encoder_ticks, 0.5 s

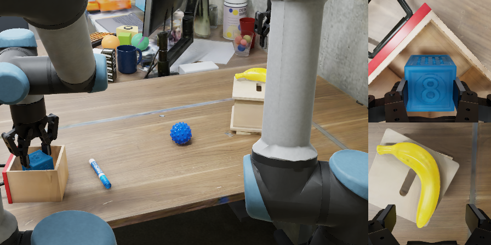R joints -208 -75 88 -103 -90 -27, 585 -409 254, 0 0 -100, -2 -100 0, 75. L joints -193 -81 123 -132 -90 -41, 475 280 93, 1 0 -100, 47 -88 0, 45. Camera -551 289 714, 82 -30 -48, -35 -94 0
-319,1194,3052,875,1023,1743,75,-144,1122,3451,545,1026,1582,45

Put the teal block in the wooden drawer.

-319,1194,3052,875,1023,1743,75,-145,1142,3464,514,1026,1582,34
